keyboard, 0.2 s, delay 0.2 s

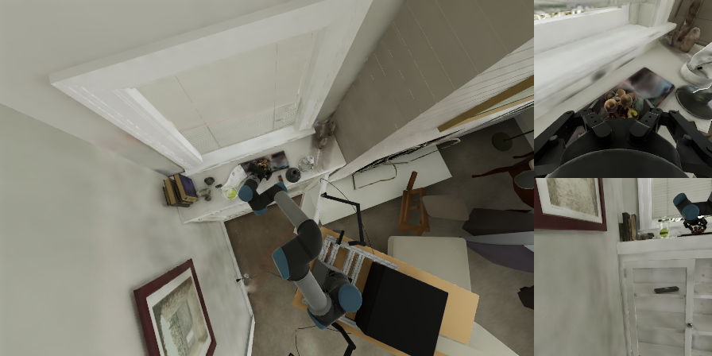R -20 1352 327, 32 65 69, 91 -1 -41, 85. Camera 1393, 0 98 18, 100 0 0

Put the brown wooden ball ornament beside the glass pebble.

> x40
